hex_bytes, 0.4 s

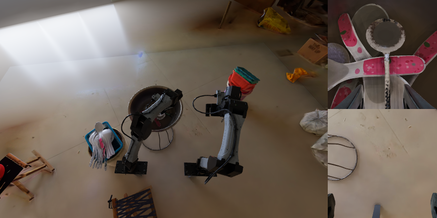R 298 670 397, 2 89 45, 100 0 -4, 98. L -38 823 509, -45 85 29, 63 6 78, 40. Camera 1352, 0 85 52, 100 0 0

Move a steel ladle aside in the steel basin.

8008008008008008000007FD8048CA7ED7F97FC97B
